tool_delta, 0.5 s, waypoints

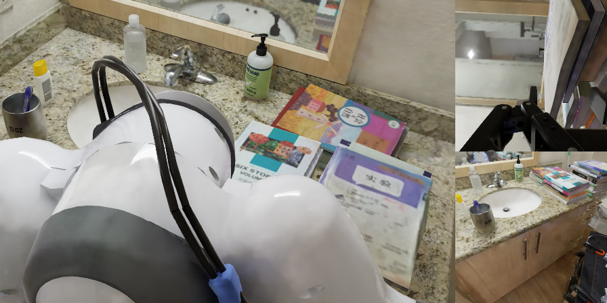R 247 640 420, -5 -1 100, 4 100 1, 60. Camera 813, 6 68 73, 100 -8 0

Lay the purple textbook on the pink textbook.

R503501536499497505499
